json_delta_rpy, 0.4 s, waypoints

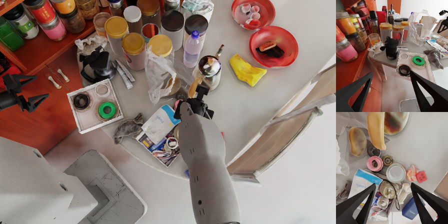R 583 -136 116, 23 11 -97, 42 -91 -1, 81. L 247 332 154, 92 -12 -37, -13 -99 -1, 89. Camera 319 -269 1040, 21 22 -95, 71 -70 0

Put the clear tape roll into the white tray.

{"right": {"position": {"x": 16.2, "y": -1.4, "z": -8.5}, "rotation": {"roll": -0.2, "pitch": -0.4, "yaw": -0.9}}, "left": {"position": {"x": -0.3, "y": 0.2, "z": -0.2}, "rotation": {"roll": 0.1, "pitch": 0.2, "yaw": 0.0}}}
